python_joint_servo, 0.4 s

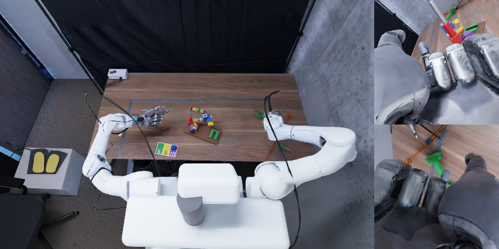R joints 81 -71 -172 -132 6 -59 12, 462 -437 140, -21 -29 -93, -87 49 5, 38, tips -54 -141 240, -50 -188 240, -25 -147 137, -3 -149 133, 15 -155 126. L joints 33 61 26 -82 -101 61 -17, 545 193 230, 11 -92 37, -3 -37 -93, 28, tips -72 147 227, -71 184 227, -35 153 129, -16 156 127, 5 164 120. Camera -160 41 1321, 48 2 -88, -1 -100 -2
right.servo_j([1.406, -1.236, -2.994, -2.296, 0.102, -1.027, 0.206])
right.gripper.move(0.038)
right.move_thumb(-0.054, -0.141, 0.240)
right.move_index(-0.050, -0.188, 0.240)
right.move_middle(-0.025, -0.147, 0.137)
right.move_ring(-0.003, -0.149, 0.133)
right.move_little(0.015, -0.155, 0.126)
left.servo_j([0.570, 1.073, 0.451, -1.439, -1.769, 1.071, -0.297])
left.gripper.move(0.028)
left.move_thumb(-0.072, 0.147, 0.227)
left.move_index(-0.071, 0.184, 0.227)
left.move_middle(-0.035, 0.153, 0.129)
left.move_ring(-0.016, 0.156, 0.127)
left.move_little(0.005, 0.164, 0.120)

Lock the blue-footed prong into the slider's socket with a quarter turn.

right.servo_j([1.414, -1.224, -3.052, -2.187, 0.060, -1.008, 0.238])
right.gripper.move(0.040)
right.move_thumb(-0.054, -0.142, 0.240)
right.move_index(-0.050, -0.187, 0.240)
left.servo_j([0.549, 1.100, 0.503, -1.445, -1.795, 1.041, -0.305])
left.gripper.move(0.031)
